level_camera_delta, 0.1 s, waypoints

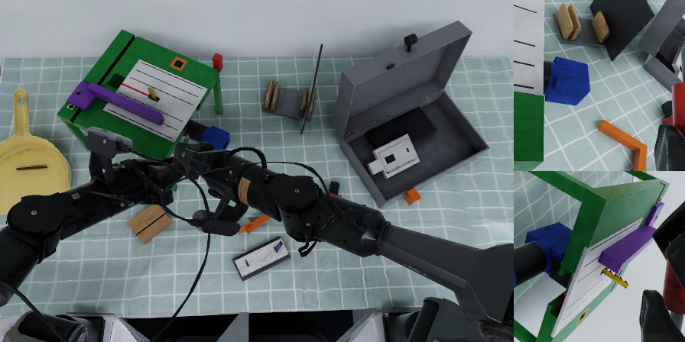R -88 598 266, -72 45 53, -58 -81 -10, 31. L -113 616 253, 67 47 57, 74 -48 -48, 16. Camera 847, 3 93 37, 100 -3 0

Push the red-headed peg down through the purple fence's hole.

R500500500500500500501 L503499497501503499484
